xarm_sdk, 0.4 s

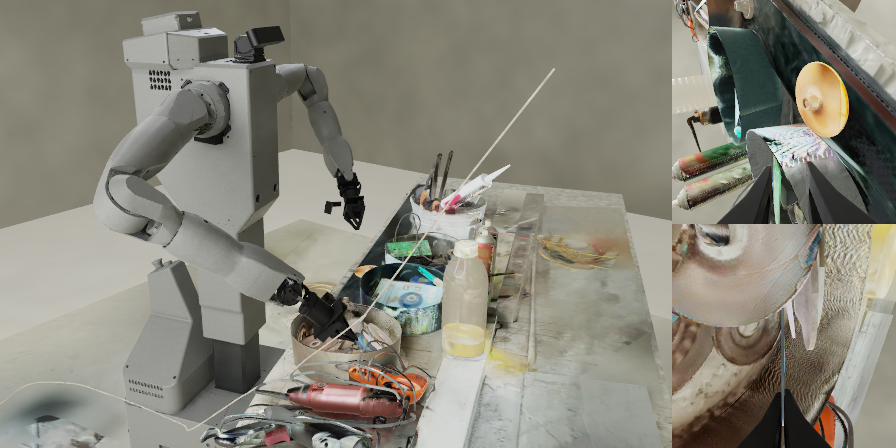R 533 -334 98, 69 30 -66, 61 26 75, 2. L 325 311 150, 44 -73 -52, -27 45 -85, 21. Camera 976 -1649 907, -33 88 -34, 94 35 0
right.set_servo_cartesian([533.3, -334.0, 97.8, 131.4, -0.1, 113.5])
right.set_gripper_position(17)
left.set_servo_cartesian([325.5, 310.5, 149.7, -121.6, 0.0, -149.2])
left.set_gripper_position(195)

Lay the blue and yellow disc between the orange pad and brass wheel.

right.set_servo_cartesian([514.3, -354.8, 101.0, 136.8, -0.3, 115.8])
right.set_gripper_position(0)
left.set_servo_cartesian([325.5, 310.5, 149.8, -121.6, 0.0, -149.2])
left.set_gripper_position(212)
